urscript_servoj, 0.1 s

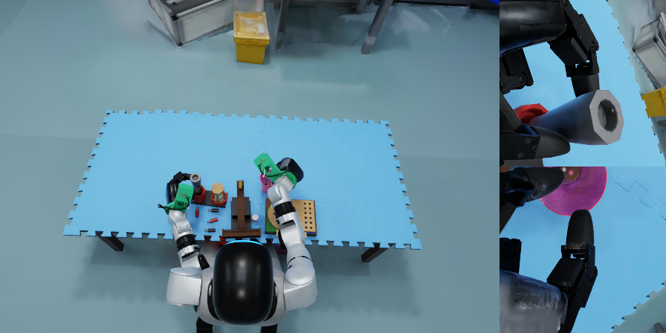R joints -49 -8 15 38 -31 57 -4, 441 -101 128, 22 45 -86, 91 -41 2, 25, tips 6 70 125, 3 104 119, -42 46 51. L joints -19 -2 33 18 31 6 -8, 396 178 126, 59 -76 -27, -81 -55 -20, 32, tips -6 -69 129, -7 -108 124, -46 -48 60. Camera -132 -2 1105, 52 -1 -85, 1 -100 2
servoj([-0.8572, -0.1327, 0.2640, 0.6661, -0.5370, 0.9976, -0.0672]) # right
rq_move(189) # right
set_thumb([0.006, 0.070, 0.125]) # right
set_index([0.003, 0.104, 0.119]) # right
set_middle([-0.042, 0.046, 0.051]) # right
servoj([-0.3380, -0.0384, 0.5685, 0.3211, 0.5336, 0.1096, -0.1375]) # left
rq_move(171) # left
set_thumb([-0.006, -0.069, 0.129]) # left
set_index([-0.007, -0.108, 0.124]) # left
set_middle([-0.046, -0.048, 0.060]) # left

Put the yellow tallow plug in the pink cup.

rq_move(170) # right
set_index([0.003, 0.103, 0.118]) # right
servoj([-0.3383, -0.0254, 0.5829, 0.4062, 0.5154, 0.0429, -0.1042]) # left
rq_move(255) # left
set_thumb([-0.006, -0.068, 0.129]) # left
